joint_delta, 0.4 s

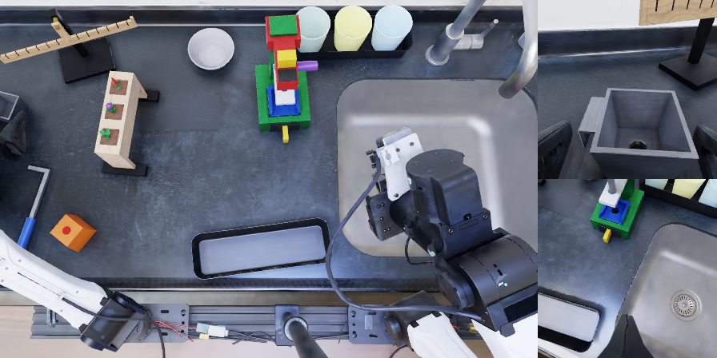R joints 23 51 67 -68 1 0, 216 -160 255, 56 23 -80, 38 -92 0, 0. L joints 54 136 67 46 66 21, 410 552 36, 96 -23 -18, -23 -97 1, 89. Camera 60 0 885, 24 0 -97, 1 -100 0

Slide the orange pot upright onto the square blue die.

L553417430432523509501
